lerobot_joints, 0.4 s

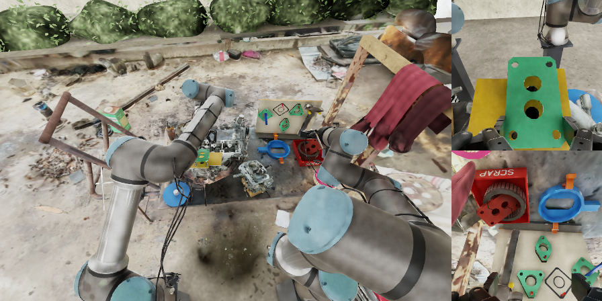R joints 54 -97 131 -170 -67 -21, 558 -419 271, 77 -7 -64, 9 100 0, 88. L joints 64 -39 40 -44 -105 -12, 569 102 187, -75 7 -66, 11 99 -1, 70. Camera -43 26 924, 63 -4 -77, -8 -100 -2
{"right_j1.pos": 53.6, "right_j2.pos": -96.8, "right_j3.pos": 131.4, "right_j4.pos": -170.4, "right_j5.pos": -66.7, "right_j6.pos": -21.1, "right_grip.pos": 100, "left_j1.pos": 64.4, "left_j2.pos": -39.4, "left_j3.pos": 40.2, "left_j4.pos": -44.0, "left_j5.pos": -105.1, "left_j6.pos": -12.4, "left_grip.pos": 80}

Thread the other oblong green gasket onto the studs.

{"right_j1.pos": 53.6, "right_j2.pos": -96.8, "right_j3.pos": 131.4, "right_j4.pos": -170.4, "right_j5.pos": -66.7, "right_j6.pos": -21.1, "right_grip.pos": 100, "left_j1.pos": 64.3, "left_j2.pos": -39.9, "left_j3.pos": 42.0, "left_j4.pos": -45.3, "left_j5.pos": -105.1, "left_j6.pos": -12.3, "left_grip.pos": 34}
